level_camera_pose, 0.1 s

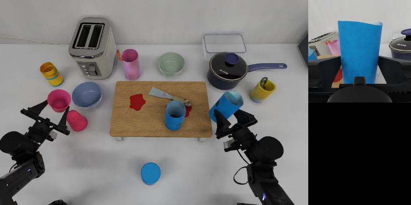R 237 602 294, -41 3 91, 88 28 39, 66. L -353 612 324, 38 -2 93, 83 44 -33, 62. Camera 789, -1 88 47, 100 1 0
R559651324459503591588528539066 L412653331538498593583544467062

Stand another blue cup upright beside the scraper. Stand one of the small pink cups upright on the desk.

R556651322459503591589524539053 L421653329539498592586537464047
